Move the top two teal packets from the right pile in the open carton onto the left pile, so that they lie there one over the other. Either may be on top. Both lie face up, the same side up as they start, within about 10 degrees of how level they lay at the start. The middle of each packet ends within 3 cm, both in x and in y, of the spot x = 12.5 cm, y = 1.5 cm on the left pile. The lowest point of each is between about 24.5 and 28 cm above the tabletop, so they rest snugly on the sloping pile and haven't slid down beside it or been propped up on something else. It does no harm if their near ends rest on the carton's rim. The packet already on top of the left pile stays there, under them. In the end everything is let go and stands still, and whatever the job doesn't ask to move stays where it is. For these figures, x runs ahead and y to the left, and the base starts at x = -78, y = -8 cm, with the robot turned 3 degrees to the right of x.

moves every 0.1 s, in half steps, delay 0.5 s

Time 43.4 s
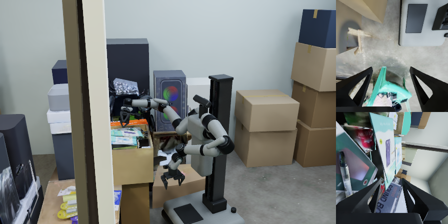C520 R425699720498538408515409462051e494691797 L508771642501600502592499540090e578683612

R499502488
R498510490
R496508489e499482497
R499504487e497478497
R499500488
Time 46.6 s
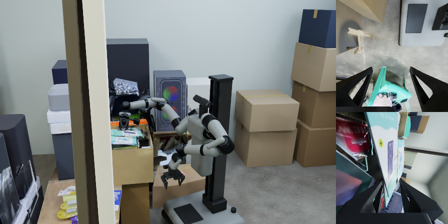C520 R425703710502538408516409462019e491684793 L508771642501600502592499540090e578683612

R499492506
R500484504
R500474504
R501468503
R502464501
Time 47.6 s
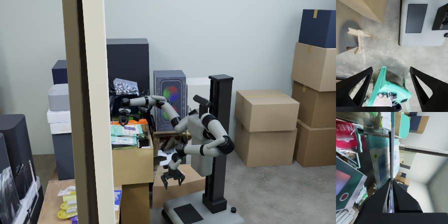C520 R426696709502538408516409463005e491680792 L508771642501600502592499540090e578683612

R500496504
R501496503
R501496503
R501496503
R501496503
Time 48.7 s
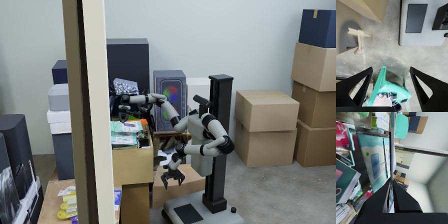C520 R426691710503538408516409463005e491677790 L508771642501600502592499540090e578683612

R497496420505502504496
R503496411505500504496
R501494410
R502496413503500503496
R501498435
R501506454502500501496
R499514478e496490485
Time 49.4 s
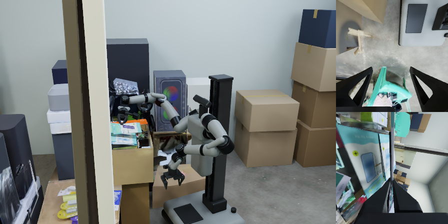C520 R424691698500541409517410460005e489673786 L508771643501600502592499540090e578683612

R499518487
R500518496
R499518497
R499512497
R498506499
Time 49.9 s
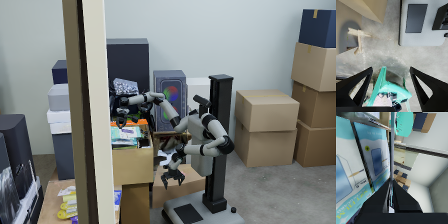C520 R425691684500543410519411458005e486669778 L508771642501600502592499540090e578683612

hold
R499496497
R499496497
R499496497
R501496498
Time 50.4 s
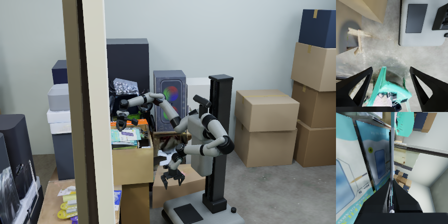C520 R425695684500544410518411457005e486669778 L508771642501600502592499540090e578683612

hold
hold
hold
hold
R500498500500500500540
R500498500500500500540
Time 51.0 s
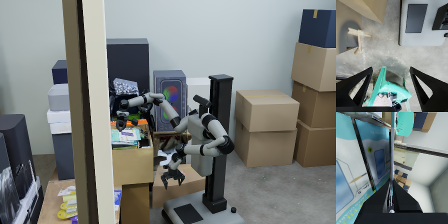C520 R425695683499543410519411458005e486670778 L508771642501600502592499540090e578683612

R499498502500500500540
R499498502500500500540
R499498502500500500534
R501498503500500500521
R501498503500500500507
hold
R499496517
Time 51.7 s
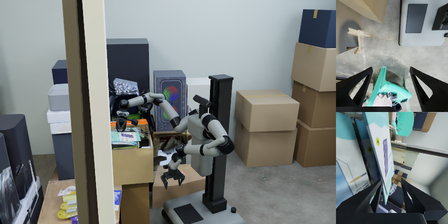C520 R425695684499543410519411458059e486670778 L508771642501600502592499540090e578683612

R499494532
R501478562
R504468583
R505460596
R507460595
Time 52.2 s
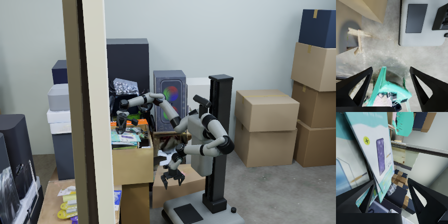C520 R424695684499543410519411458079e487670780 L508771642501600502592499540090e578683612

R506472575
R502480554
R501490527
R500496511
hold
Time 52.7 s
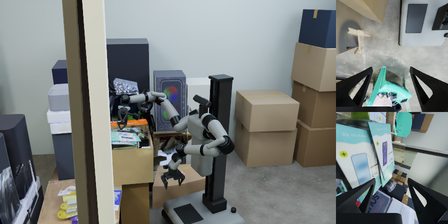C520 R426688703500542409519411459079e490672787 L508771642501600502592499540090e578683612

R500502504
R501502503
hold
hold
hold
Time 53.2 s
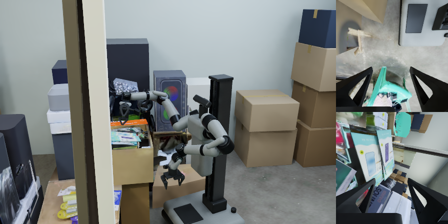C520 R426686709500541409519411460079e493672791 L508771643501600502592499540090e578683612

hold
hold
hold
hold
hold
hold
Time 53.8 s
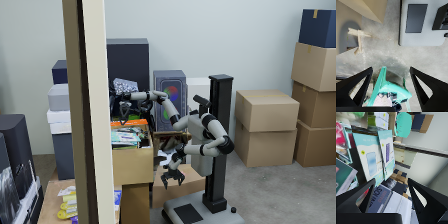C520 R426686709500542409519411459079e493672791 L508771643501600502592499540090e578683612

hold
hold
hold
hold
hold
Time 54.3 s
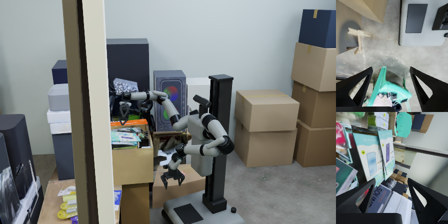C520 R426686709500542409519411458079e493672791 L508771643501600502592499540090e578683612

done
